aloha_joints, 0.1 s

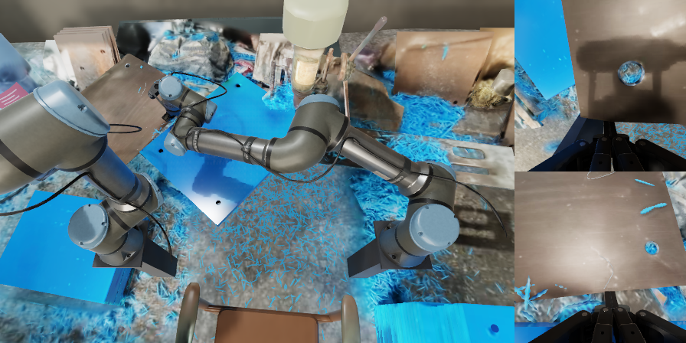R joints -21 -159 -35 -55 75 14, 536 353 27, 39 24 -89, 76 -64 16, 1. L joints -47 -85 -146 -54 100 -11, 230 574 8, -29 -4 -95, 77 -60 -21, 1. Camera -228 -15 1005, 45 2 -89, 1 -100 -2
[-0.815, -1.486, -2.555, -0.947, 1.750, -0.199, 0.01, -0.366, -2.782, -0.603, -0.967, 1.312, 0.244, 0.01]

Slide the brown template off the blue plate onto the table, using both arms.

[-0.800, -1.487, -2.555, -0.934, 1.750, -0.174, 0.00, -0.365, -2.785, -0.608, -0.959, 1.323, 0.251, 0.00]
